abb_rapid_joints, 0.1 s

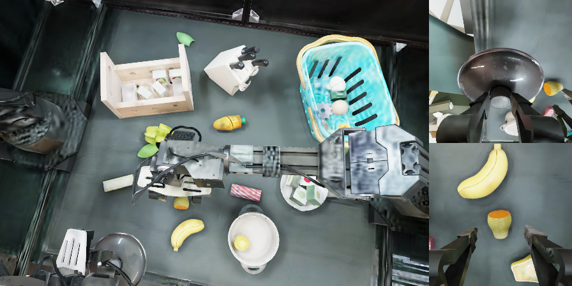R joints 5 46 -37 15 79 91, -113 84 60, -24 -1 -97, -4 100 0, 57. L joints -54 3 22 25 55 -71, -268 182 128, 4 -41 -91, 100 7 1, 26. Camera -128 -4 720, 24 4 -97, 17 -99 0
T_ROB_R: MoveAbsJ [5.0,45.9,-36.8,14.7,79.1,90.8], vmax, fine, tool0;
T_ROB_R: g_MoveTo 57.5;
T_ROB_L: MoveAbsJ [-53.5,2.6,21.8,25.2,55.0,-70.8], vmax, fine, tool0;
T_ROB_L: g_MoveTo 26.4;

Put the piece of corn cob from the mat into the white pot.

T_ROB_R: MoveAbsJ [5.4,47.3,-36.2,14.9,76.3,90.4], vmax, fine, tool0;
T_ROB_R: g_MoveTo 58.1;
T_ROB_L: g_MoveTo 0.0;
